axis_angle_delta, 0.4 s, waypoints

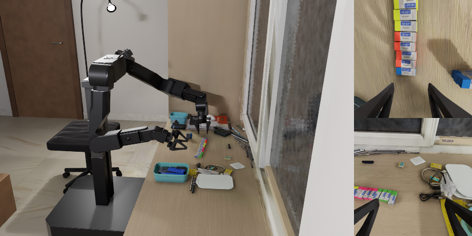R 446 -236 105, 94 -1 -34, 0 -100 3, 99. L 535 74 47, 8 -19 -98, -99 13 -11, 50. Camera 545 -1772 813, -9 94 -34, 100 9 0

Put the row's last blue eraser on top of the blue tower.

right position: 0.0 -0.2 -0.1
left position: 1.1 -0.8 -1.0; rotation: 0.25 0.50 -0.83 0.1; gripper: 5.0
